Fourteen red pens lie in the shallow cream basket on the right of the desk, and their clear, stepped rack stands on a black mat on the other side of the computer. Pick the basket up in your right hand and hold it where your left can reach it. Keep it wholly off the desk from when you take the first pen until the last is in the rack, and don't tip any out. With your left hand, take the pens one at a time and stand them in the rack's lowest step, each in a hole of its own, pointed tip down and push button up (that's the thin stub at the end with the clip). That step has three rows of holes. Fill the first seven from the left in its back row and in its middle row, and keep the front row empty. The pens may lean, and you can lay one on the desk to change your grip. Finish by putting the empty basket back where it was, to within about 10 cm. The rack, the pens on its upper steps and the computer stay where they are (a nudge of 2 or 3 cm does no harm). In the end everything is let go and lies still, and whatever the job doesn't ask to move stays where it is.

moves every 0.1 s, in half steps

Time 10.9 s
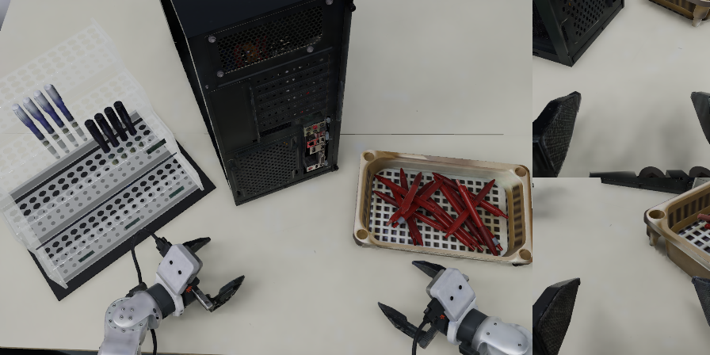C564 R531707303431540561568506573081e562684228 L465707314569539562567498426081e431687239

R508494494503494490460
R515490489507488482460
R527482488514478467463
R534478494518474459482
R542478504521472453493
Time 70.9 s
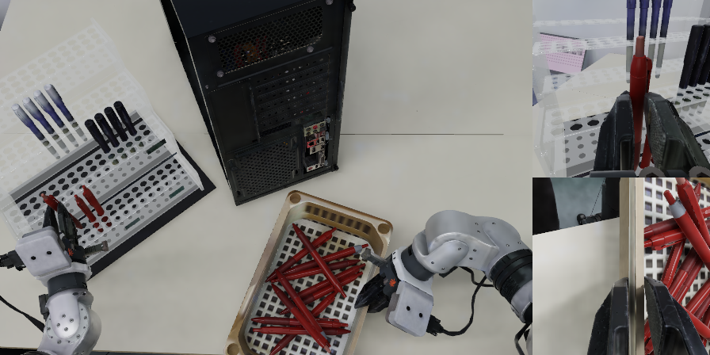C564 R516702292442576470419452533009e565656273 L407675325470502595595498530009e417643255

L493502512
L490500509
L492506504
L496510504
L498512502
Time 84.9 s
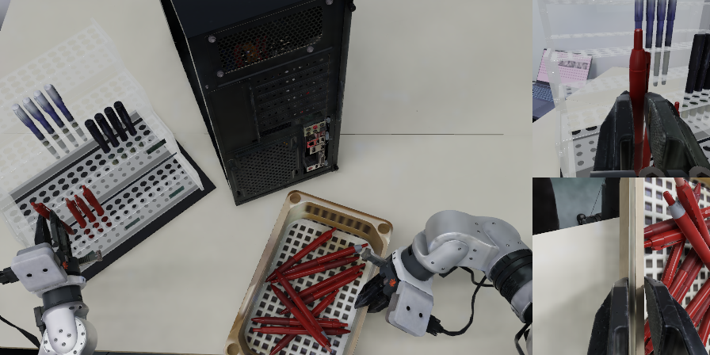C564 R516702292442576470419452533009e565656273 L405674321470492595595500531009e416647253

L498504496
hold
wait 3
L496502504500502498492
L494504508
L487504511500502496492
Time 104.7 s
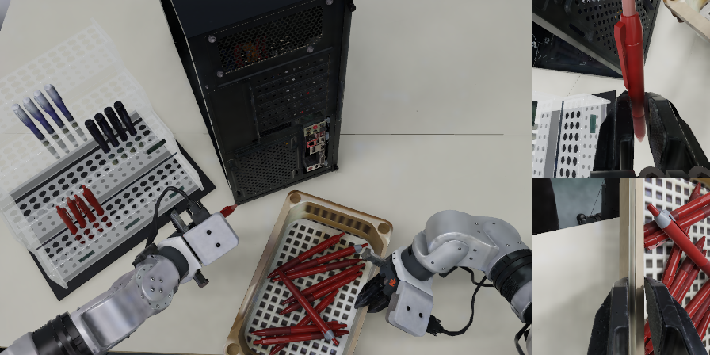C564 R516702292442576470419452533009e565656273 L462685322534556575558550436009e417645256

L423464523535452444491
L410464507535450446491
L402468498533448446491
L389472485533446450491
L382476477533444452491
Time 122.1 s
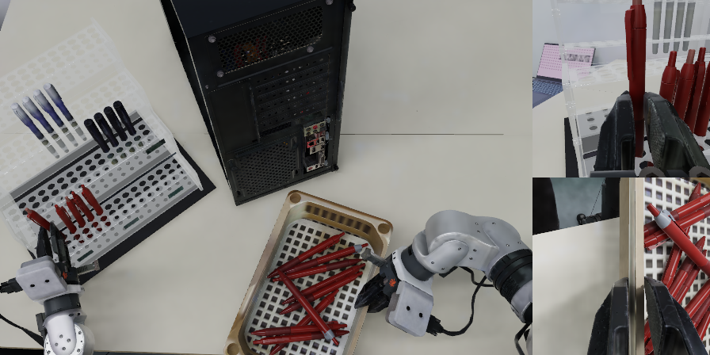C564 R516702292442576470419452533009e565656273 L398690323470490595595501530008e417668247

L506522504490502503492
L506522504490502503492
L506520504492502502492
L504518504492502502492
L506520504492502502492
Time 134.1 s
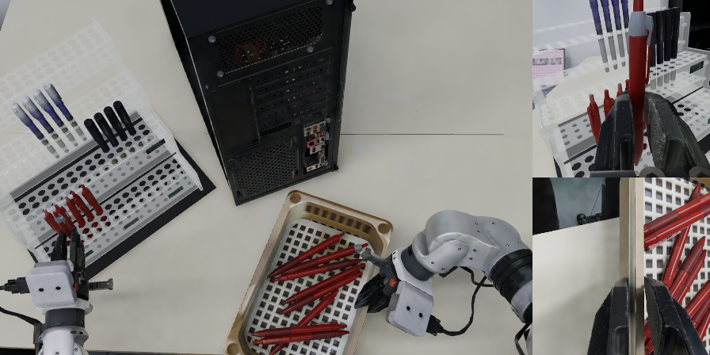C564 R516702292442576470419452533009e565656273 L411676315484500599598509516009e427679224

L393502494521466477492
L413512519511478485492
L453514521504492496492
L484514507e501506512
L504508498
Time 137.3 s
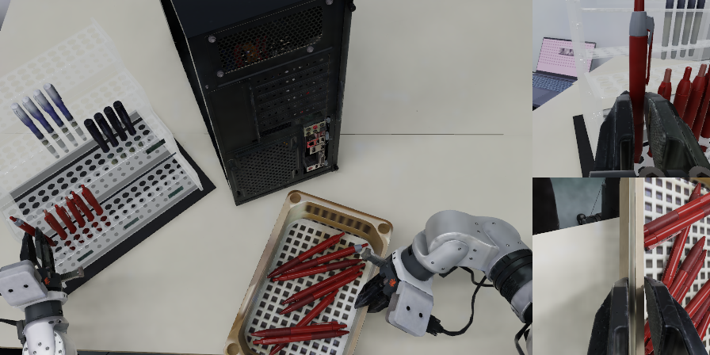C564 R516702292442576470419452533009e565656273 L395686319472494596596499528009e430686234

L502516504
L502516504498500500492
L502516506
L502516506494500500492
L502516506494500500492
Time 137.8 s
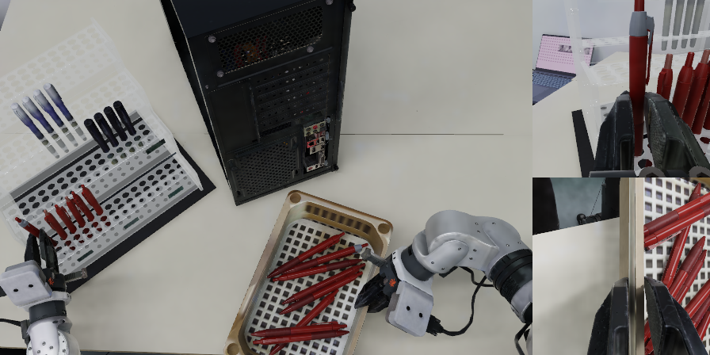C564 R516702292442576470419452533009e565656273 L395689320472496596596500528009e430687235

L502518506492500500492
L502518506492500502492
L502518506492500502492
L502516506492500500492
L500518506492500500492
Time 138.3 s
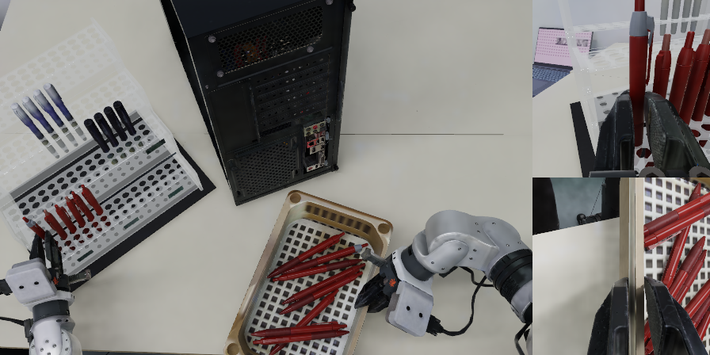C564 R516702292442576470419452533009e565656273 L396692321473501596596503527009e430687235

L500518504492500500492
L500518504494500500492
L502516504
L502518504496500500492
L502514502
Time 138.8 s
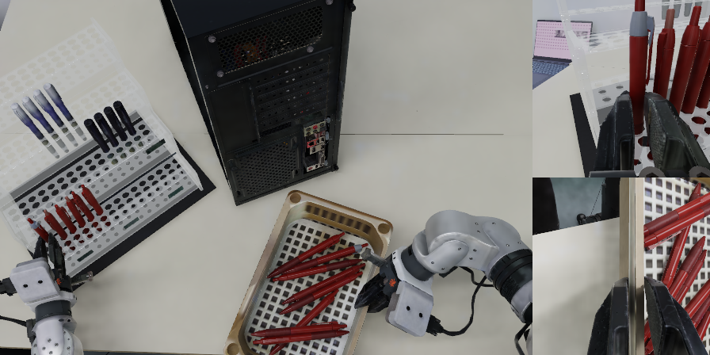C564 R516702292442576470419452533009e565656273 L396696321472505596596505527009e430687236

L502508502
L502504502
L502502502
hold
L502502504
L502502504
hold
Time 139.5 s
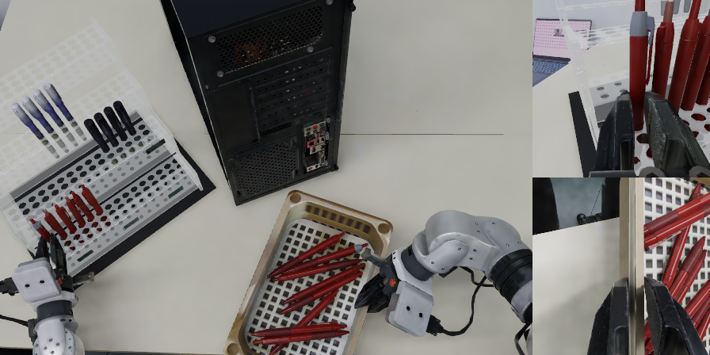C564 R516702292442576470419452533009e565656273 L396697321473505596596505527009e430687236

hold
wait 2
L500500500500500500514
L500500500500500500509
L500500500500500500506
hold
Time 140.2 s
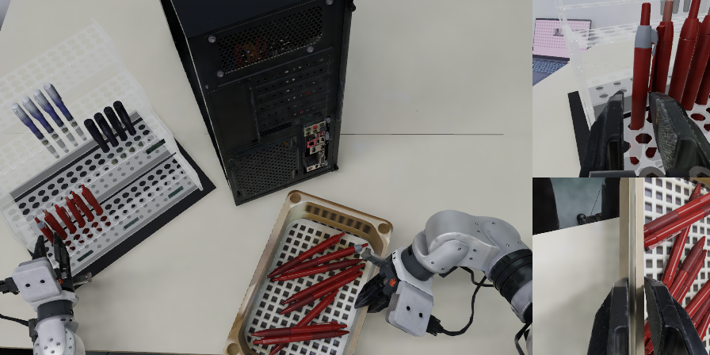C564 R516702292442576470419452533009e565656273 L396697321473505596596505527018e430687235

hold
hold
L523494483494504506500
L546488463489508511500
L589482487475516523500
L617478521468522534500
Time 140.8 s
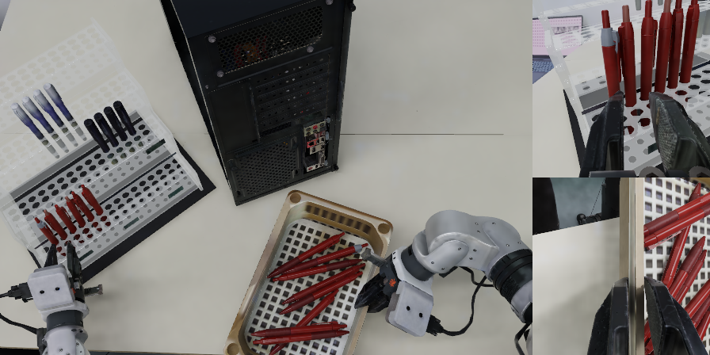C564 R516702292442576470419452533009e565656273 L405695318477512597597516521018e429684230

L639484546458530543500
L643500548452530543500
L639512544448534539500
L632524534444536535500
L615528519444538531500
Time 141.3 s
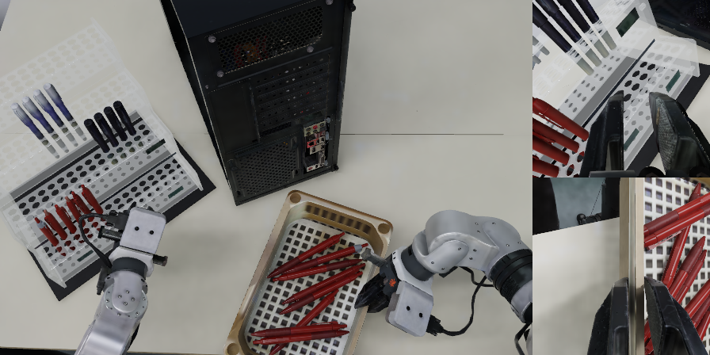C564 R516702292442576470419452533009e565656273 L434690330496534594589544488018e421676244

L603530508444538531500
L592528497444540531500
L589526489442542529500
L585522479442544527500
L585518477443544523500
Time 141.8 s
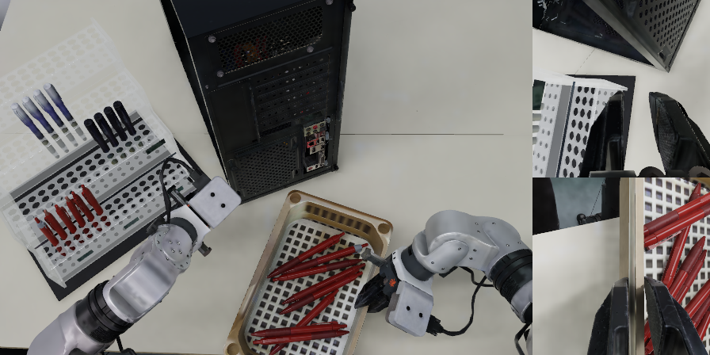C564 R516702292442576470419452533009e565656273 L461689332517569570561548438018e427662272

L589516473439540520500
L590516471435536518500
L590510471433522520500
L588510471431510524500
L582526463434490528500
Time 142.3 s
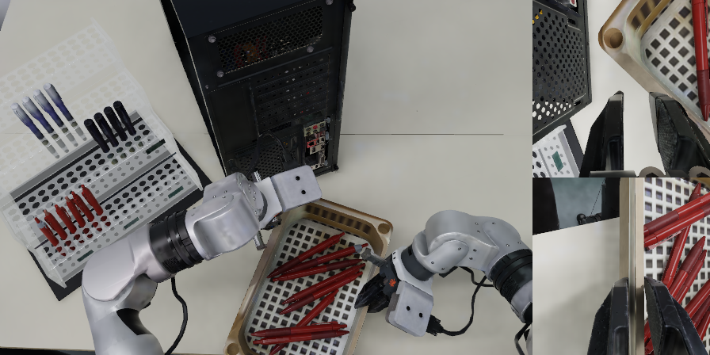C564 R516702292442576470419452533009e565656273 L487690324519595524534517408018e448646288

L580532463440476532500
L558536469456464531500e656476499
L555528475471464526500
L525516486487472513500
L502500506498482506500
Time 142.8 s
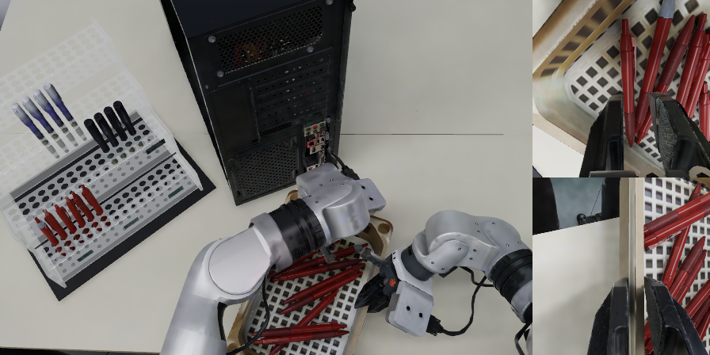C564 R516702292442576470419452533009e565656273 L502698316500600498546498411018e478643289

L489490515504490502500
L493490510504494502500
L496490508
L498490508
L500492506
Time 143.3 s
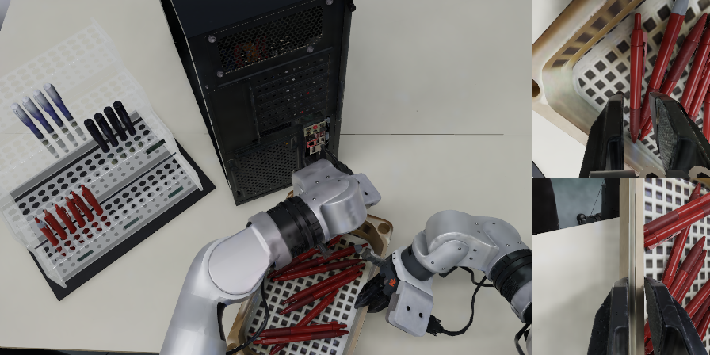C564 R516702292442576470419452533009e565656273 L501697317499600499549499413018e478643289

L498494504
hold
hold
hold
hold
L500506498502500502500
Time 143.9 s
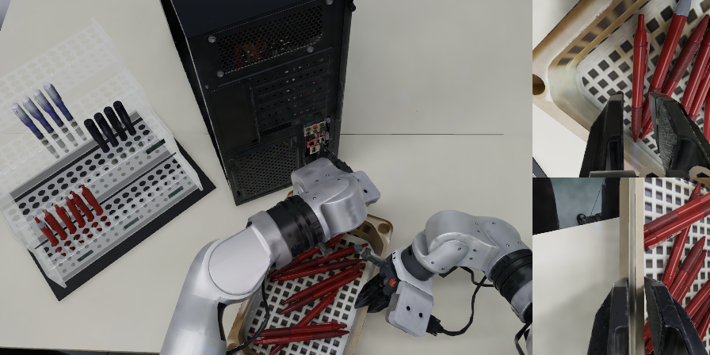C564 R516702292442576470419452533009e565656273 L501697317499600500550500413018e478642289

L498514494
L500522492504500502500
L499524490
L500524494
L502526496
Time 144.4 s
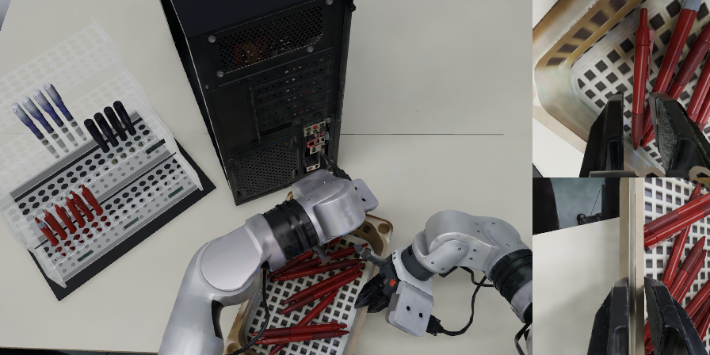C564 R516702292442576470419452533009e565656273 L500701316497600502550503414018e476646290

L502532496
L504536498
L504530500e502508500
L504522502e502500500
L502514498
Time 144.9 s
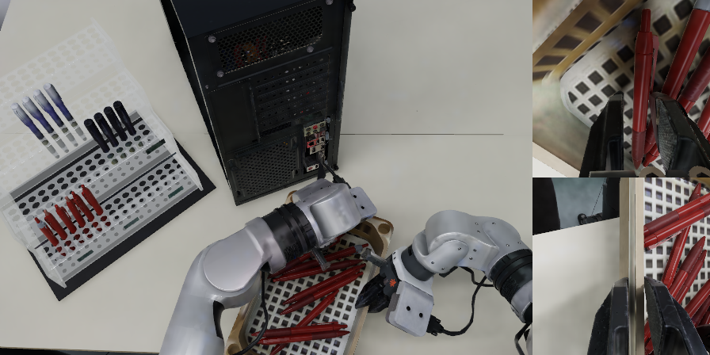C564 R516702292443576470419452533009e565656273 L500706316498600502550503413018e476648290

L502510498
L500506498500500502482
L498506498500498502482
L500506496500500500492
L500504496500500500492
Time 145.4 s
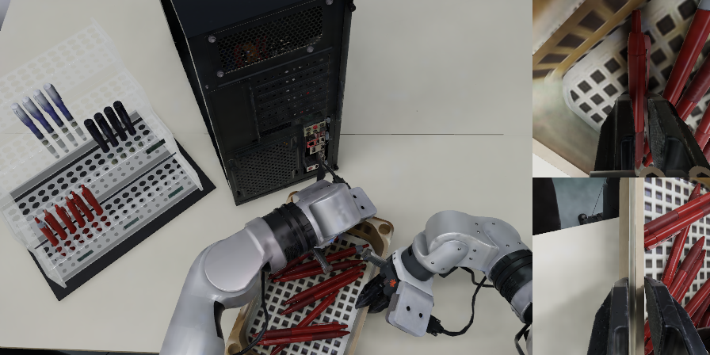C564 R516702292443576470419452533009e565656273 L500707316498600503550504414008e476648290

L500504496498500500492
L500496498
L500488498
L500470498
L502456498
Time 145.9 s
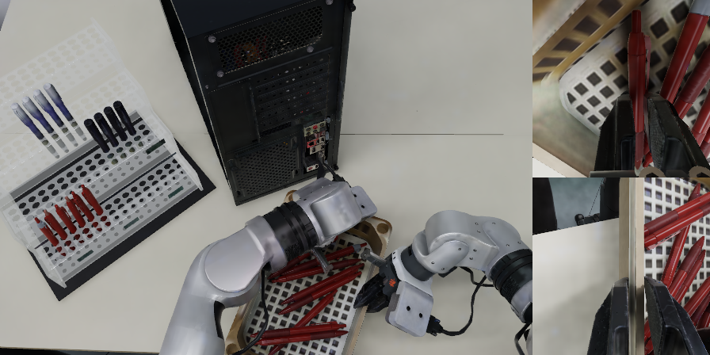C564 R515701292441575470419450532009e565656273 L500704316497600502550503414008e476646289

R504504500 L502442500
R504504500 L502438498e505442490
R504504500 L498460500e504456492
R502504500 L498484498
hold
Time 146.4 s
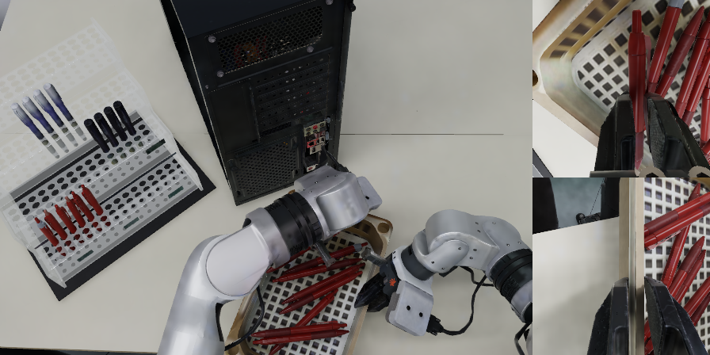C564 R516702292442576470419451533009e565656273 L500696315496600502550503413008e477639288

L498496504
L500494504
L500494504
L500494504
L500496502
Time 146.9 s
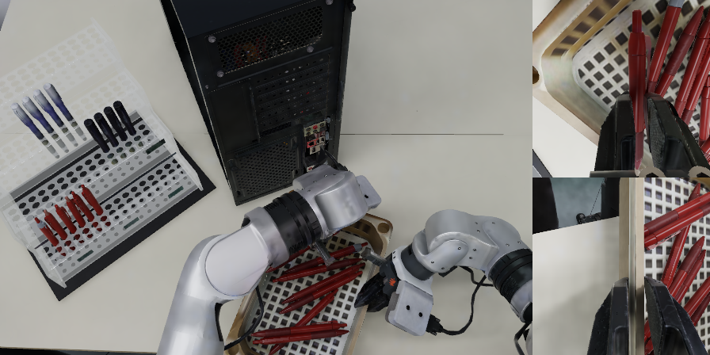C564 R516702292442576470419451533009e565656273 L500696316497600502550503413008e477638288

hold
hold
hold
hold
L514486507501498484492
L527470514500496468492
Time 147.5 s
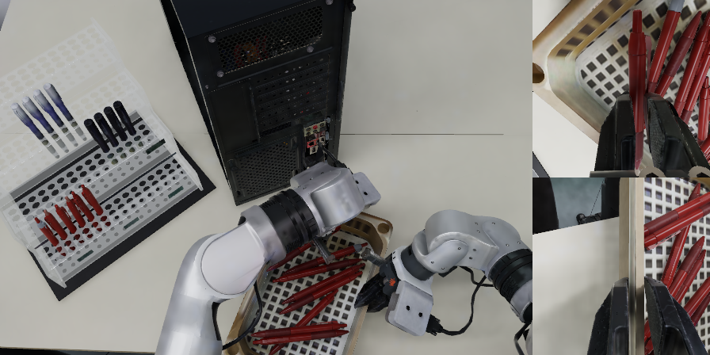C564 R516702292442576470419451533009e565656273 L501694317502600502552501414008e475638289

L541450524501492448492
L554440527502494436492
L564434526504498426492
L564434524503502422492
L561438520507506421492
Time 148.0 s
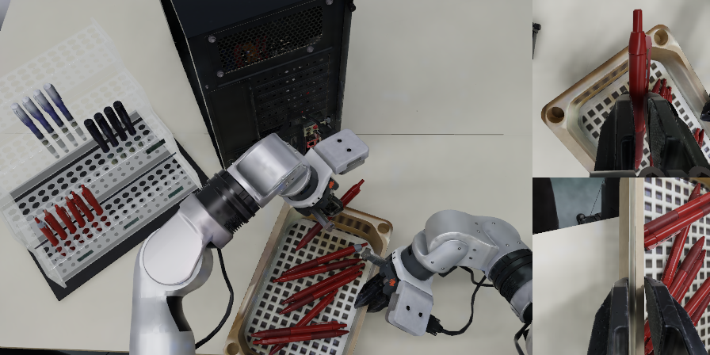C564 R516702292442576470419451533009e565656273 L509682324548587507552478418008e461638290

L557440519513508419492
L549448511519508421492
L541446510527504420492
L515446509536496426492
L498440508544490427492
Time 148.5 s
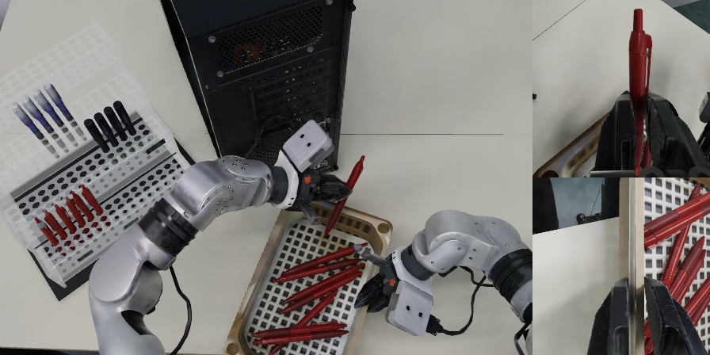C564 R516702292442576470419451533009e565656273 L512677329584550520540466415008e443653287

L466438502550478435492
L438442500553468443492
L396444500551454453492
L376446495548450459492
L355448490542446469492
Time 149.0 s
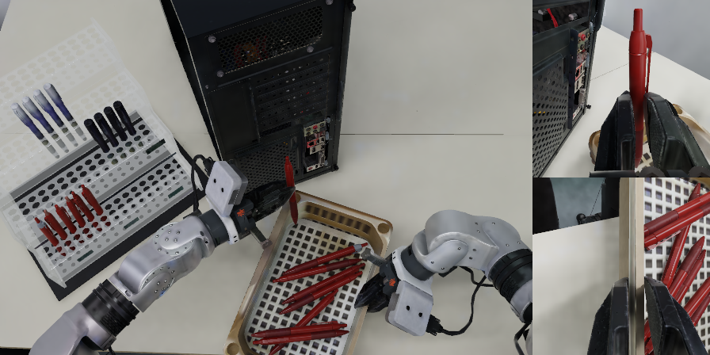C564 R516702292442576470419451533009e565656273 L489676330581512558559475423008e424665267

L353452483537446476492
L350454477533446484492
L348462473529446488492
L346462471528444498492
L344472467522442503492
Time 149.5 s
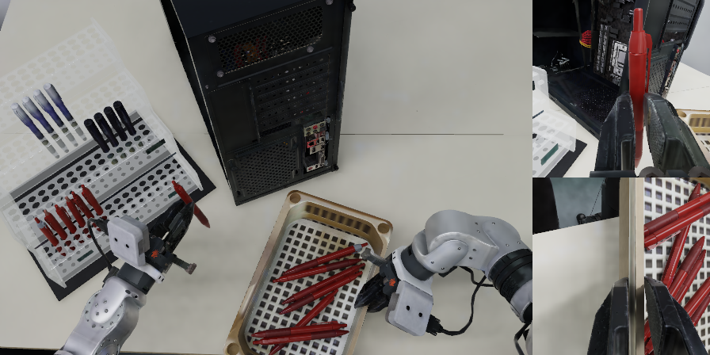C564 R516702292442576470419451533009e565656273 L452676324547499588587483453008e415657247

L346470463520440507492
L341474461517436509492
L337478457513432513492
L337484454509430514492e503470486
L339492453507432512492e501490480
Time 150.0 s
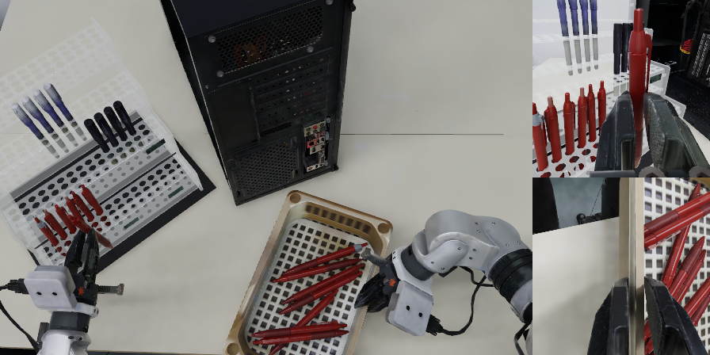C564 R516702292442576470419451533009e565656273 L417675314500498600600495500008e415646241

L341496457505434512492
L369504492504452508492
L391522514498468504492
L435528516492484502492
L466534500486492503492
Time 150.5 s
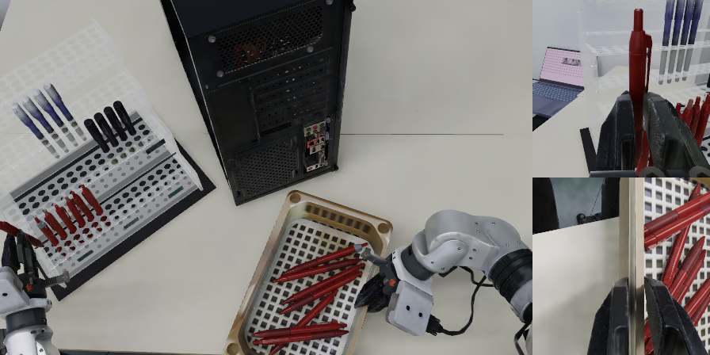C564 R516702292442576470419451533009e565656273 L394675314472493596596499528008e414652238

L490520493492498502492
L496508494
L498508492
L500506494
L500502496
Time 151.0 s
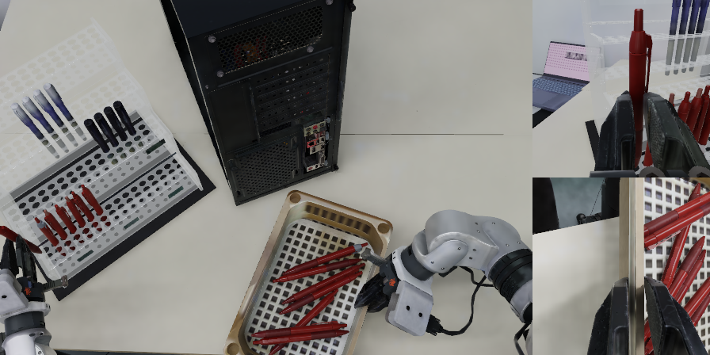C564 R516702292442576470419451533009e565656273 L393677313471495595596500529008e414652238

hold
hold
hold
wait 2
L498502506498500498492
L497504510
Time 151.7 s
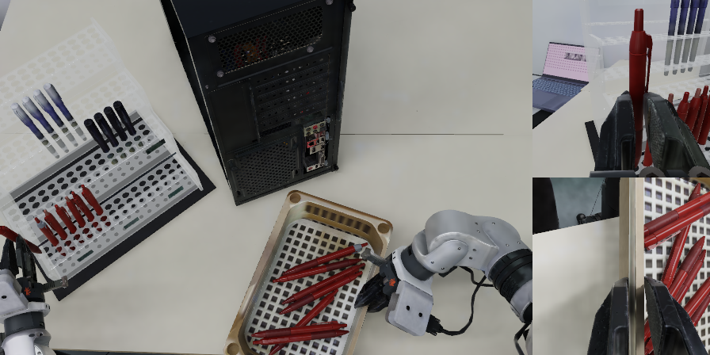C564 R516702292442576470419451533009e565656273 L394677314472495596596500528008e414652238

L493506514496500496492
L489510513
L486516509
L490516507
L494522500
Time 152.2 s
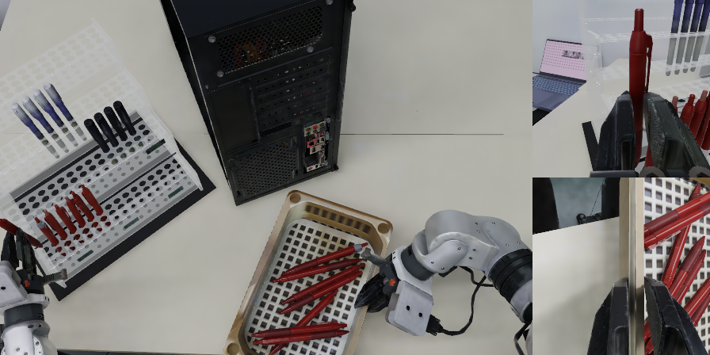C564 R516702292442576470419451533009e565656273 L392679316472496596596498528008e414655239

L498522500
L500520500
L500520502
L500518500
L500520502
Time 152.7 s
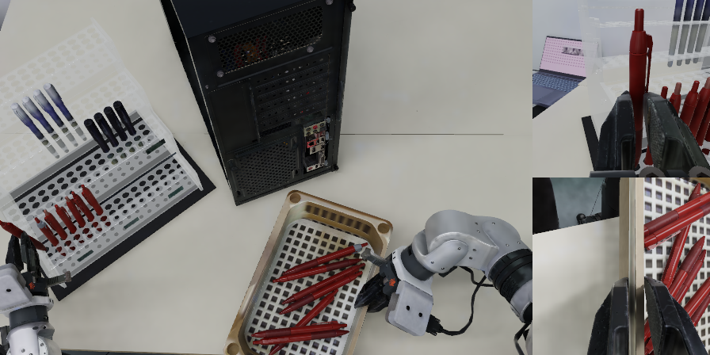C564 R516702292442576470419451533009e565656273 L392682316472497596596499528008e415658238

L500520502
L500520502
L500520502
L500518504494500500492
L500518504494500502492
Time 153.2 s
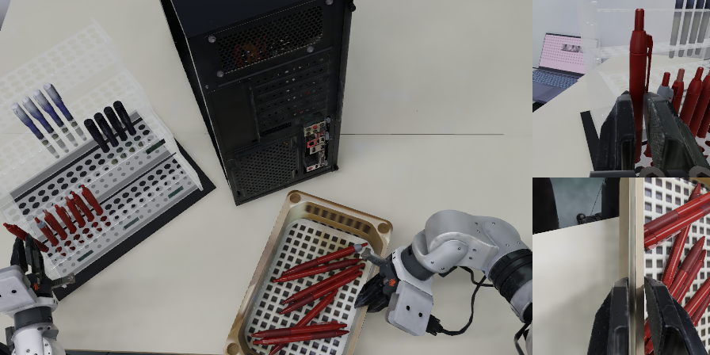C564 R516702292442576470419451533009e565656273 L392686317472498596596499528008e415661239

L500518504492502502492
L500516506492500502492
L502518504492500500492
L502518506492500500492
L500518506492500500492
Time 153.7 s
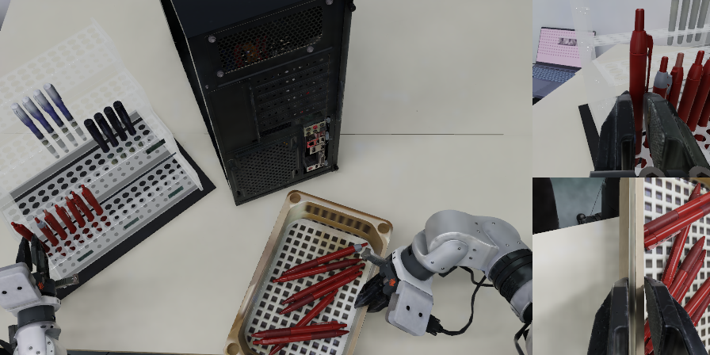C564 R516702292442576470419451533009e565656273 L393688318473502596596502527008e415662239

L500518504492500500492
L500520502492500502492
L500520502492500502492
L500518504492498500492
L500518502494498500492
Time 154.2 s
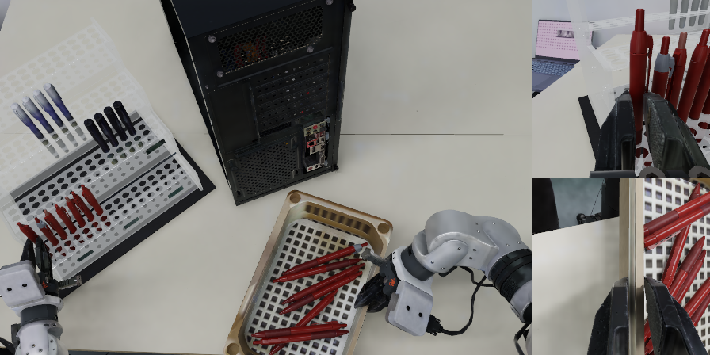C564 R516702292442576470419451533009e565656273 L393692318473507596596505527008e415663240

L500520502
L502516502
L500512500
L500506500
hold
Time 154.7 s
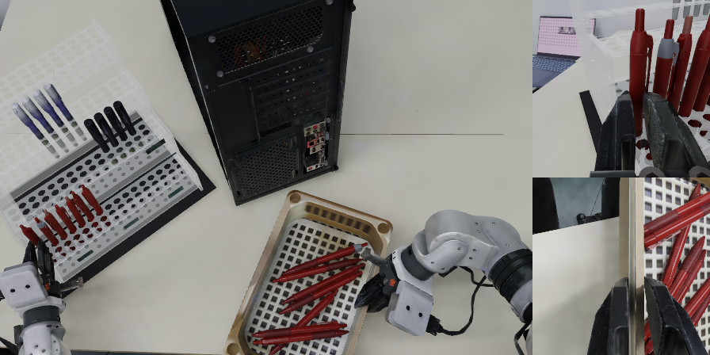C564 R516702292442576470419451533009e565656273 L393694318472507596596505528008e416664240

hold
hold
L502502502498500498514
L500502500498500500510
L500500500498500500506
